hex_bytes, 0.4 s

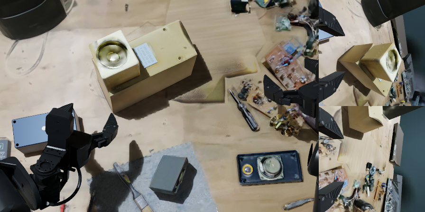R 308 900 365, -31 61 73, 92 1 39, 108. L -163 897 251, 16 66 73, 97 3 -25, 93. Camera 1054, 0 96 28, 100 0 0

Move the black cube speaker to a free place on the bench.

800800800800800800000627C5168C7325988C6240
